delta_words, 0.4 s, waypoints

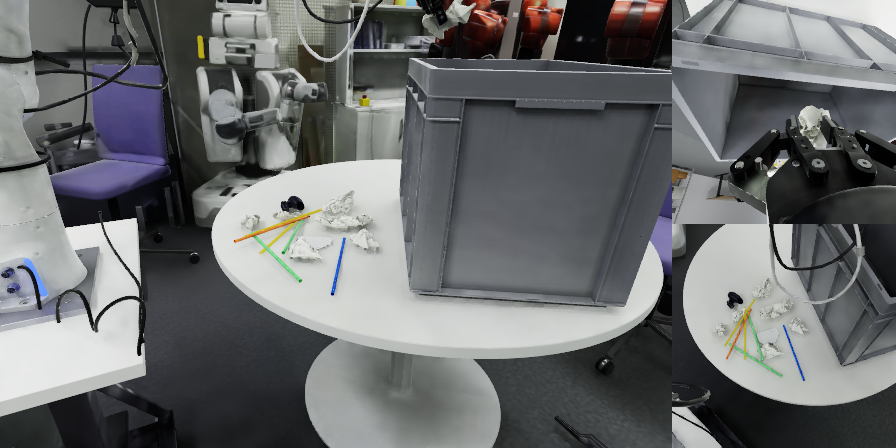R 197 -44 851, 51 85 12, -8 -10 99, 34. Camera 458, 0 41 91, 100 0 0

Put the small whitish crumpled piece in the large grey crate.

R right 69 down 18 tipaway 0 close 34
